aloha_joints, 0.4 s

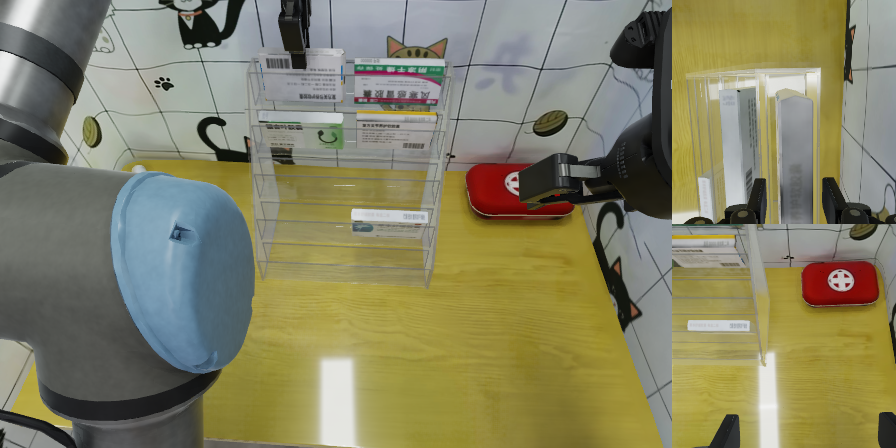R joints 76 -126 112 -103 -81 -13, 371 -220 416, 49 2 -87, 1 -100 -2, 88. L joints -97 -126 -34 -109 88 -95, 699 82 374, 2 0 -100, 100 -4 2, 41. Camera 77 -5 747, 62 4 -79, 4 -100 -2
[-1.689, -2.197, -0.602, -1.908, 1.544, -1.655, 0.46, 1.323, -2.200, 1.949, -1.791, -1.421, -0.219, 1.00]

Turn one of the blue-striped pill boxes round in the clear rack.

[-1.689, -2.196, -0.604, -1.909, 1.544, -1.654, 0.20, 1.323, -2.200, 1.949, -1.791, -1.421, -0.219, 1.00]
